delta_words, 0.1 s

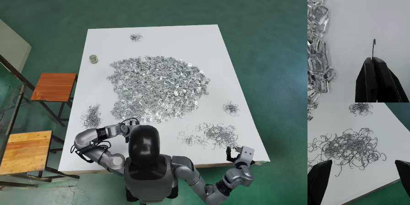R 420 871 210, 24 58 78, 95 4 -32, 82. L -111 982 339, 40 90 16, 8 14 -99, 1. Camera 1038, 0 87 49, 100 0 0

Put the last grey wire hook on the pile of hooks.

R right 0 L right 70 up 15 away 8 tipaway 9 cw 9 tipright 7 close 1
